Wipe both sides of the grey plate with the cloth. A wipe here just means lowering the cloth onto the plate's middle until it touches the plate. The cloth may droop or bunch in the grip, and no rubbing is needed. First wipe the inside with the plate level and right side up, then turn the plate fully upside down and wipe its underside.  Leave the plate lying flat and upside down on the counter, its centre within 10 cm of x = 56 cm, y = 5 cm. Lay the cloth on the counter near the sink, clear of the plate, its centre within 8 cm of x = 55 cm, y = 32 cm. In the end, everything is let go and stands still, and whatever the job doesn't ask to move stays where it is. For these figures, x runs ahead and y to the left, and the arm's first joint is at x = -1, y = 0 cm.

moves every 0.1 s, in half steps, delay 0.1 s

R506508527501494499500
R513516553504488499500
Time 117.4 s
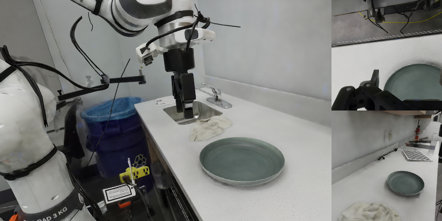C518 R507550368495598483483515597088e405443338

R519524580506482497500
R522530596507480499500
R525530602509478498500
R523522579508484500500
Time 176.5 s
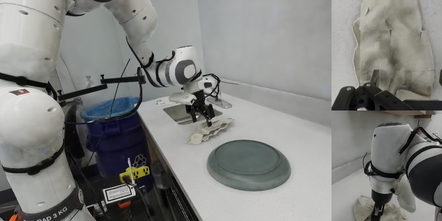C518 R529597456510599506440502580088e459462382

R513542529506504497500
R513542526504504499500
R512544525504504499500
R510548523
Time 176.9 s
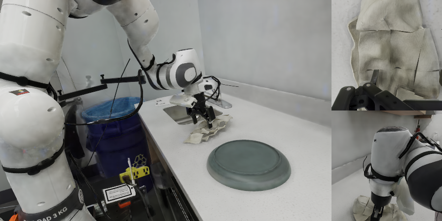C518 R529599457511599507440501580088e460463383

R510548523
R509546522
R508544520
R508544520
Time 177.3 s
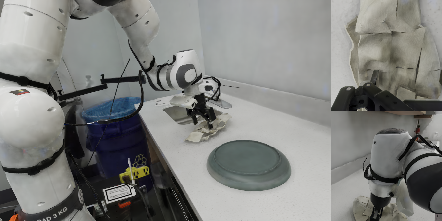C518 R529599457511599507440501580088e460463383

R508544520
R508542520
R508542520
R508542520
R508542520
R508542520
R508542520
R508542520
R508544520
R508544520
R508542520
R508542520
R508542520
R508532520503504500488
R508522520503504500488
R506524519503504500460
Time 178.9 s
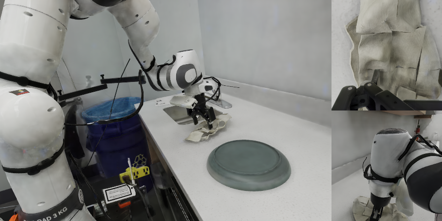C518 R530598458512599508440501580077e460463383

R501530516501504501460
R499532514501504501460
R498536513500504503460
R494540511500504503460
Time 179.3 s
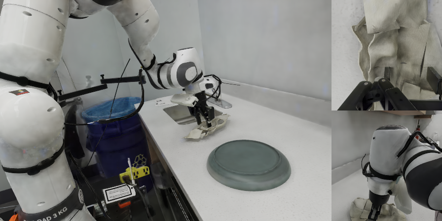C518 R531597459513599508440501580049e460463383

R492542510500504503460
R492544510498504504461
R494544508498504504470
R495542507500504503479
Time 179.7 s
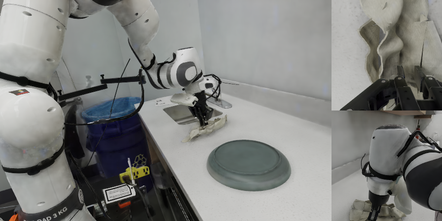C518 R530598459512599508440501580014e460463383

R501532510501504501487
R504522510501504501487
R504522510501504501488
R504520510
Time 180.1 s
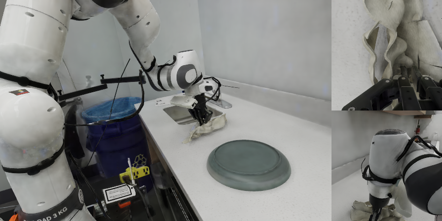C518 R530600459512599508441501581013e461464384

R502520509
R502520509
R504520507
R504520507
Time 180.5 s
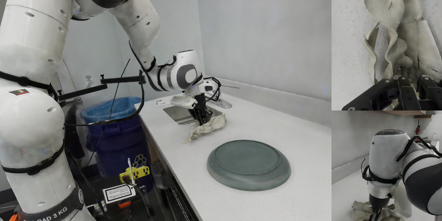C518 R530600459511599507441501581013e461464384

R504520507
R504520507
R504518507
R504518507
R504518507
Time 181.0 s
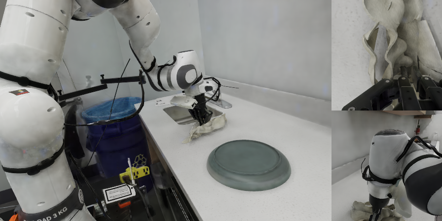C518 R530600459511599507441501581013e461464384

R504518507
R505518509
R505518509
R505518509
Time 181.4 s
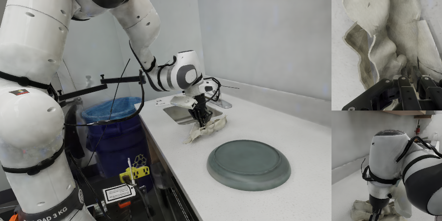C518 R530600459511599507441501581013e461464384

R505518509
R505518509
R505488509
R505460509501504499490
R504414507501508499490
R503370506501510499490
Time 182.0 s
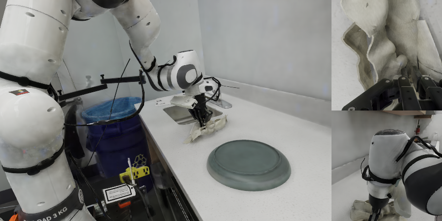C518 R530599459512599508442500581013e460463383

R500334503503510497490
R499358501503508497490
R494354497502508496490
R495366483500510497490
